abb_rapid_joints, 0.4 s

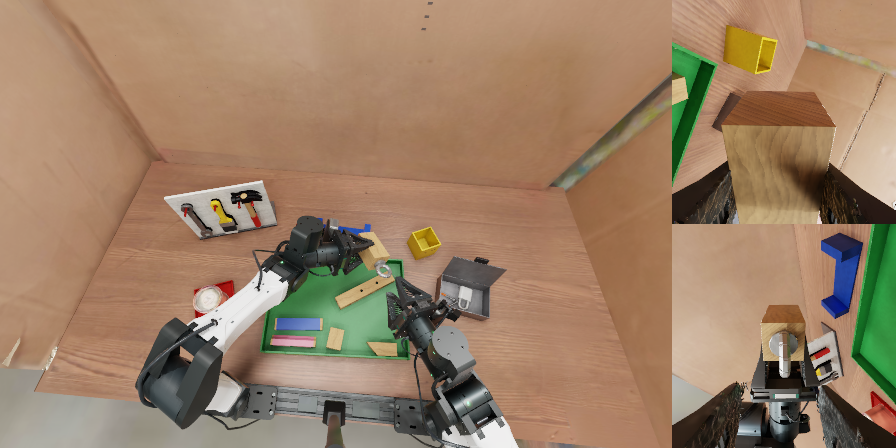R joints 28 35 26 -6 1 112, 257 -116 242, 86 45 -26, -39 22 -90, 47. L joints -27 92 59 7 39 -86, 361 -48 213, 34 -87 -35, 36 -23 90, 48. Camera 62 10 881, 48 3 -87, 8 -100 1
T_ROB_R: MoveAbsJ [28.2,35.1,26.3,-6.3,0.7,112.2], vmax, fine, tool0;
T_ROB_R: g_MoveTo 46.6;
T_ROB_L: MoveAbsJ [-27.1,92.2,59.5,6.8,38.6,-86.4], vmax, fine, tool0;
T_ROB_L: g_MoveTo 47.6;

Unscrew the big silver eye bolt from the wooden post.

T_ROB_R: MoveAbsJ [28.4,42.1,26.3,1.7,2.0,110.7], vmax, fine, tool0;
T_ROB_R: g_MoveTo 47.9;
T_ROB_L: MoveAbsJ [-27.0,92.2,59.4,6.9,38.6,-86.4], vmax, fine, tool0;
T_ROB_L: g_MoveTo 4.1;
